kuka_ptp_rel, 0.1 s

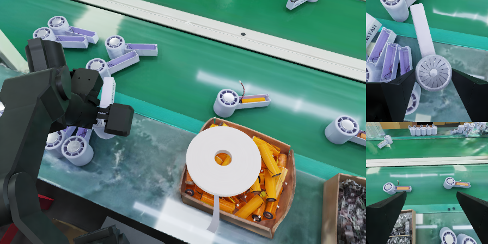R joints 0 70 73 -44 -1 1, 353 -311 279, 75 0 -66, -1 -100 -2, 86. L joints 40 79 53 -44 11 26, 247 471 98, 37 6 -93, 19 -98 2, 53. Camera 58 190 614, 43 18 -88, 38 -92 0

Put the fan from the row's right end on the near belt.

R: GRIP(86.0)
L: PTP_REL {A1 -1.96, A2 2.88, A3 3.63, A4 -0.77, A5 -0.77, A6 -1.72}
L: GRIP(42.8)
